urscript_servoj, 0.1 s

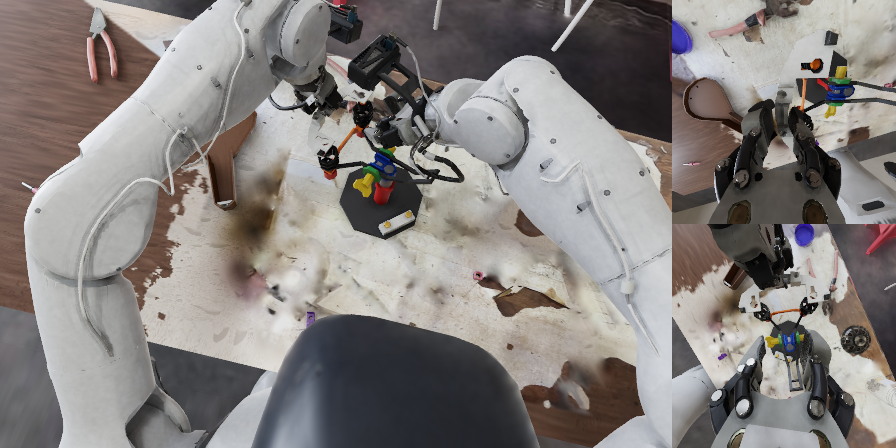R joints 55 -79 -40 -71 50 -19 46, 528 37 304, 32 56 -76, 87 -50 0, 50. L joints 137 74 -141 -53 -47 3 -75, 578 142 247, 22 -15 -96, -38 -92 5, 18. Camera 159 27 868, 31 7 -95, 22 -98 0
servoj([0.9673, -1.3707, -0.7058, -1.2479, 0.8675, -0.3297, 0.8098]) # right
rq_move(149) # right
servoj([2.3826, 1.2944, -2.4620, -0.9303, -0.8221, 0.0442, -1.3007]) # left
rq_move(216) # left

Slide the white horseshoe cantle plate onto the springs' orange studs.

rq_move(147) # right
servoj([2.3930, 1.2973, -2.4625, -0.9315, -0.8229, 0.0447, -1.2885]) # left
rq_move(255) # left
